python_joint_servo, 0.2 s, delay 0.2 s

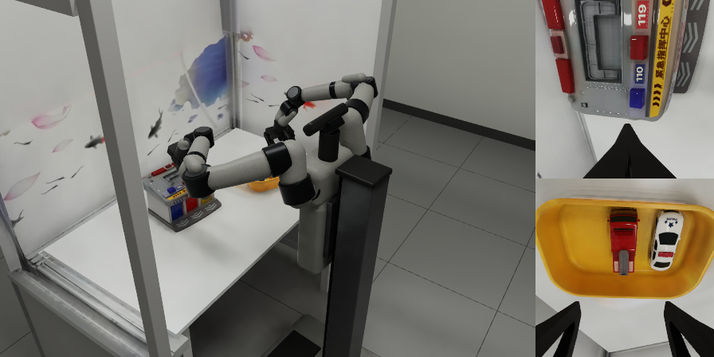R joints -79 67 -79 -92 -38 -42 -50, 472 -307 182, 19 -8 -98, 36 93 -1, 66. L joints -68 46 -61 -110 -10 49 -60, 583 125 246, 42 -2 -91, -91 5 -42, 0. Torso joints 589. Base. Camera -670 1103 1264, 53 -63 -56, -76 -65 0
right.servo_j([-1.374, 1.165, -1.376, -1.614, -0.662, -0.733, -0.869])
right.gripper.move(0.066)
left.servo_j([-1.191, 0.796, -1.064, -1.914, -0.171, 0.862, -1.044])
left.gripper.move(0.000)
torso.move(0.589)
base.move(0.000, 0.000, 0.000)

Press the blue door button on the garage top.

right.servo_j([-1.288, 1.112, -1.372, -1.555, -0.750, -0.693, -0.800])
right.gripper.move(0.068)
left.servo_j([-1.066, 0.755, -1.057, -1.759, -0.230, 0.745, -0.968])
